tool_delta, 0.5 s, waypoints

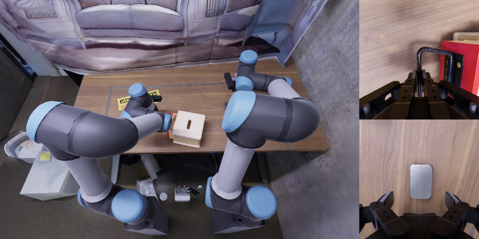R 293 937 704, 1 100 -1, -14 1 99, 85. L -138 1002 572, 26 96 -6, 94 -27 -21, 8. Camera 1057, -2 86 51, 100 3 0

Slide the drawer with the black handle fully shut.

R500500500500500500501 L501518504500501500492
